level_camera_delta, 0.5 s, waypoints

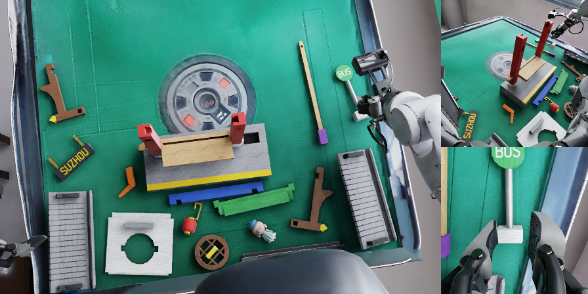R 341 1083 306, -14 89 43, 94 -1 33, 33. L -332 817 42, 70 3 71, 70 -16 -69, 120. Camera 1147, 0 98 17, 100 0 0

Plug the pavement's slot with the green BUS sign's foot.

R493504500500500501499 L500500500500500500501
